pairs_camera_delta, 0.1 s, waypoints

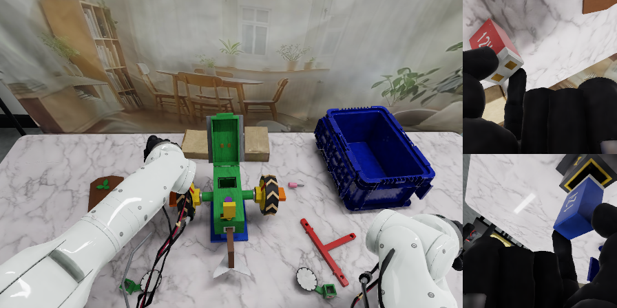R 414 206 603, -2 55 84, -99 9 -8, 34, tips -20 -134 199, -8 -173 193, -30 -137 94, -13 -136 82, 2 -128 80. L -189 45 845, -3 69 72, -48 -64 59, 22, tips -30 151 185, -20 170 179, -29 139 86, -18 136 76, 1 130 70. Camera 715, 0 -68 -73

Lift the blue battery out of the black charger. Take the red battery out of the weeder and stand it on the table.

R: position x=-1 y=+0 z=+0 rotation rx=-0.1 ry=-0.2 rz=+0.7 grip=-9 thumb thumb_x=+0 thumb_y=+0 thumb_z=+0 index index_x=+0 index_y=+0 index_z=+0 | L: position x=+0 y=+0 z=+0 rotation rx=+0.0 ry=-0.1 rz=+0.0 grip=+20 thumb thumb_x=-8 thumb_y=-8 thumb_z=+3 index index_x=-6 index_y=+10 index_z=+5
